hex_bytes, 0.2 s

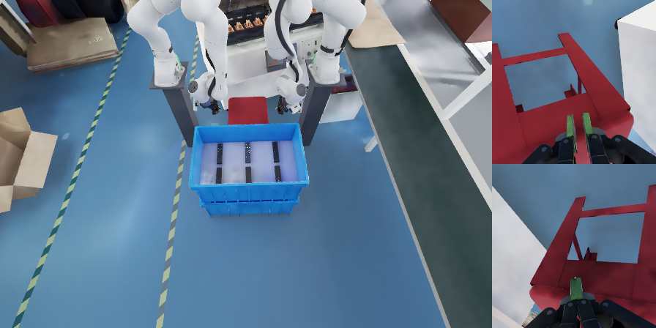R 190 1172 1087, -27 87 42, -12 40 -91, 0. L -217 1172 1088, 28 90 34, -10 -33 94, 13. Camera 1660, -2 87 49, 100 2 0

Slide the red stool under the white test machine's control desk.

81A87091F7E573D841FFF82579691D7EA74A7A9DA6
